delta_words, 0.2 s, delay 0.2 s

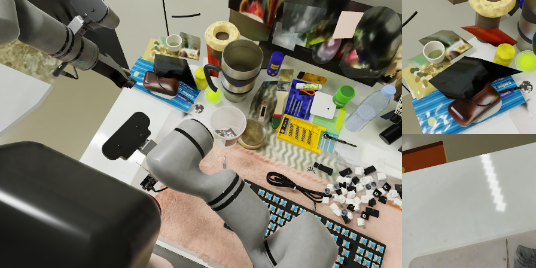R -113 679 198, -27 95 16, 59 3 81, 3. L -174 579 401, 33 91 26, 61 0 -79, 21. Camera 753, 0 91 41, 100 1 0

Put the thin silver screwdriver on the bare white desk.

R left 103 down 7 away 1 tipaway 3 ccw 11 tipleft 2 close 3 L close 1
